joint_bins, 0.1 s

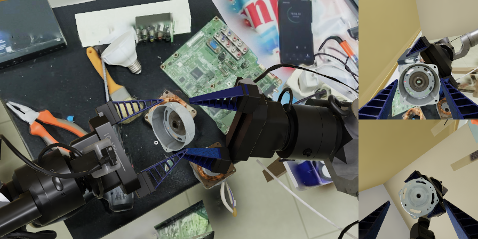R joints -28 -14 14 -55 -131 82 -81, 351 39 228, 12 96 25, -55 27 -79, 103. L joints -25 73 -58 -112 26 -25 77, 350 64 234, 42 -90 -10, -90 -39 -19, 81. Camera 185 59 1022, 22 -1 -98, -6 -100 0

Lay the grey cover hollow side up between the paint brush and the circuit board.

130 123 126 128 126 133 129 255 136 127 140 120 136 148 132 99
